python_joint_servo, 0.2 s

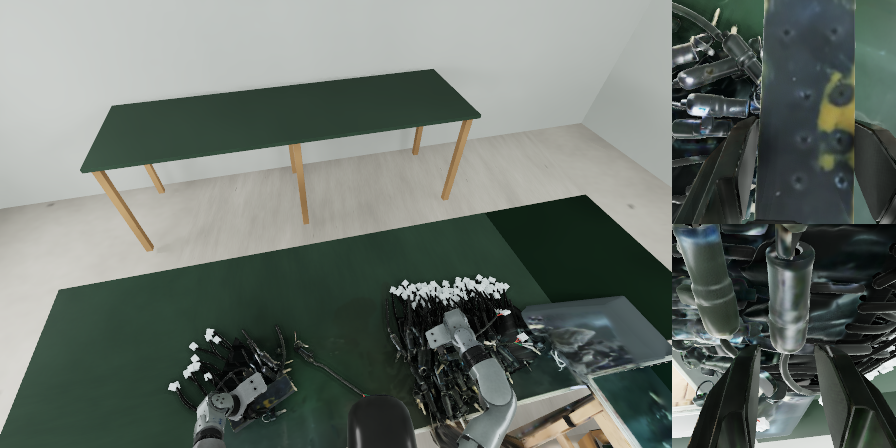R joints -96 -63 83 30 -9 8 80, 362 -290 134, 14 -34 -93, 98 16 9, 28. L joints -24 120 -54 2 -71 -14 -55, 211 291 113, 30 -48 -82, -84 -54 2, 50. Camera -61 77 1102, 68 0 -73, -2 -100 -2
right.servo_j([-1.676, -1.098, 1.445, 0.527, -0.159, 0.146, 1.401])
right.gripper.move(0.028)
left.servo_j([-0.423, 2.099, -0.946, 0.040, -1.241, -0.240, -0.966])
left.gripper.move(0.050)

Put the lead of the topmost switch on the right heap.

right.servo_j([-1.747, -1.117, 1.379, 0.472, -0.072, 0.217, 1.506])
left.gripper.move(0.007)
